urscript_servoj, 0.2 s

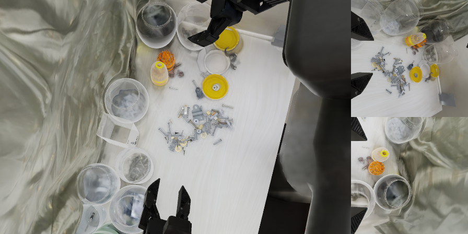R joints 38 -9 -3 -158 -1 79 8, 267 -240 268, 56 5 -83, 14 -99 3, 103. L joints 36 25 12 -110 -16 -23 -71, 198 171 218, 13 -76 -64, -98 -1 -20, 56. Camera 183 169 1049, 6 -20 -98, -96 -29 0
servoj([0.6640, -0.1502, -0.0569, -2.7527, -0.0216, 1.3706, 0.1338]) # right
rq_move(0) # right
servoj([0.6248, 0.4307, 0.2151, -1.9213, -0.2842, -0.4063, -1.2427]) # left
rq_move(117) # left

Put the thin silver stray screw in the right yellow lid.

servoj([0.6283, 0.4311, 0.2090, -1.9026, -0.2803, -0.4375, -1.2372]) # left
